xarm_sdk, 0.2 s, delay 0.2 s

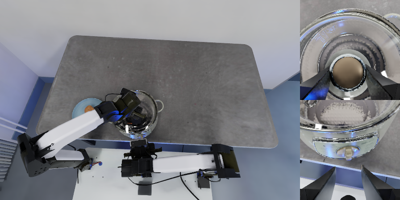R 98 17 118, 64 10 -76, 18 -98 2, 33. L 253 72 186, 48 -18 -86, -38 -93 -2, 45. Camera -30 -11 902, 42 0 -91, 4 -100 2
right.set_servo_cartesian([97.8, 16.9, 118.0, 178.7, -40.4, 11.0])
right.set_gripper_position(319)
left.set_servo_cartesian([253.4, 72.4, 186.3, -178.8, -30.7, -22.8])
left.set_gripper_position(430)

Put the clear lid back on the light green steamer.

right.set_servo_cartesian([97.9, 17.0, 118.0, 178.7, -40.4, 10.9])
right.set_gripper_position(316)
left.set_servo_cartesian([259.8, 65.4, 198.9, -179.6, -33.8, -22.3])
left.set_gripper_position(0)
